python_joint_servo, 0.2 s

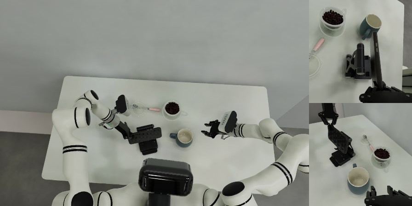R joints 40 53 -168 -76 -3 -34 66, 349 -244 160, 29 58 -76, 89 -46 -2, 34. L joints -88 -83 45 -53 -31 -59 99, 323 117 154, -20 -45 -87, -93 -20 32, 11. Camera -32 2 1367, 40 0 -92, -2 -100 -1
right.servo_j([0.696, 0.929, -2.934, -1.324, -0.054, -0.593, 1.157])
right.gripper.move(0.034)
left.servo_j([-1.544, -1.453, 0.784, -0.924, -0.535, -1.033, 1.729])
left.gripper.move(0.011)

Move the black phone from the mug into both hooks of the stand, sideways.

right.gripper.move(0.033)
left.servo_j([-1.536, -1.461, 0.784, -0.910, -0.537, -1.034, 1.728])
left.gripper.move(0.000)
